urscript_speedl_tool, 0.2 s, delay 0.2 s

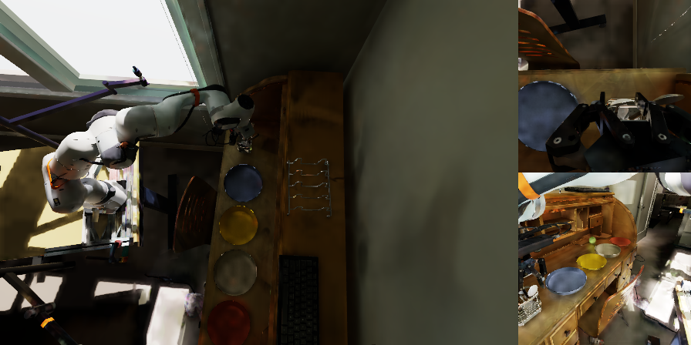R -147 1122 512, -28 96 -3, 11 6 99, 51. Camera 1270, 0 96 28, 100 0 0

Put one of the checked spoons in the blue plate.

speedl(in_tool([-0.001, 0.000, 0.002, 0.00, 0.00, 0.00]), a=5)
rq_move(103)
